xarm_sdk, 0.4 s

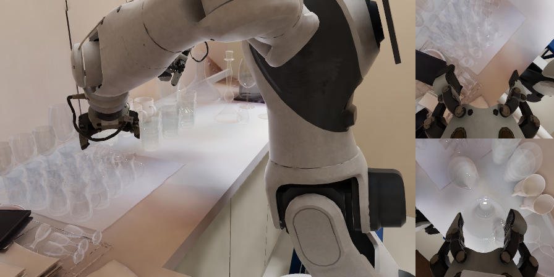R 515 -237 213, 27 42 -87, 83 -56 0, 93. L 341 309 213, 43 -48 -76, -75 -66 0, 108. Camera -185 946 509, 39 -85 -35, -91 -41 -1
right.set_servo_cartesian([514.8, -237.3, 213.4, -179.8, -29.9, 56.0])
right.set_gripper_position(658)
left.set_servo_cartesian([341.4, 309.3, 212.7, -179.8, -40.2, -49.0])
left.set_gripper_position(758)

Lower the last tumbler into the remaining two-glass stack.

right.set_servo_cartesian([514.3, -236.9, 167.3, -179.8, -30.0, 56.1])
right.set_gripper_position(440)
left.set_servo_cartesian([341.2, 309.2, 212.9, -179.7, -40.1, -49.1])
left.set_gripper_position(768)
